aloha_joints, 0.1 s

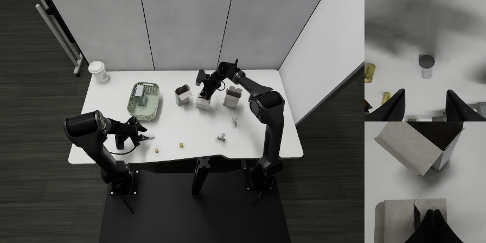R joints 24 120 -96 23 52 -61, 415 -73 120, 15 43 -89, 95 -32 0, 0. L joints 18 95 -24 -65 45 -34, 217 227 61, 16 -59 -79, 96 27 -1, 41. Camera -197 49 934, 48 -1 -88, -3 -100 -1
[0.307, 1.660, -0.426, -1.131, 0.789, -0.588, 0.41, 0.423, 2.096, -1.674, 0.409, 0.916, -1.072, 0.00]

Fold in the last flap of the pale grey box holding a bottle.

[0.307, 1.660, -0.426, -1.131, 0.789, -0.588, 0.42, 0.434, 2.095, -1.656, 0.403, 0.901, -1.074, 0.00]
